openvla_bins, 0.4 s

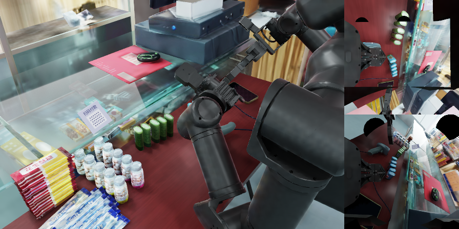R 209 -131 1194, -68 69 23, 17 -15 97, 0. L 87 -23 1025, -12 22 97, 67 -71 24, 0. Camera 694, 0 -82 -57

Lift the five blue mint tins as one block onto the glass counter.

129 130 127 122 135 120 0 138 123 140 123 133 121 0
